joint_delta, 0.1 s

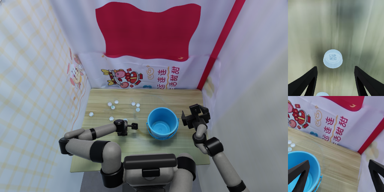R joints -153 120 -125 -142 78 40 11, 281 -246 429, 93 6 -35, 17 -94 29, 89. L joints -46 57 -77 -124 -9 57 -50, 326 160 41, 0 1 -100, -100 0 0, 56. Camera -106 23 1179, 54 -2 -84, -5 -100 -1

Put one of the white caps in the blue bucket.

L506491502510497499503501
